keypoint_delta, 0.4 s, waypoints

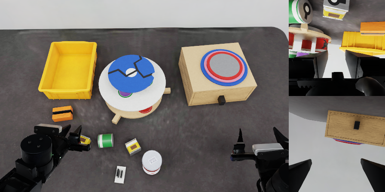R 318 605 240, 7 24 97, -99 16 3, 88. L -218 638 267, 21 50 84, -98 11 18, 31. Camera 734, -1 86 51, 100 1 0

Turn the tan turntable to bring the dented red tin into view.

L552493547526530471466538481
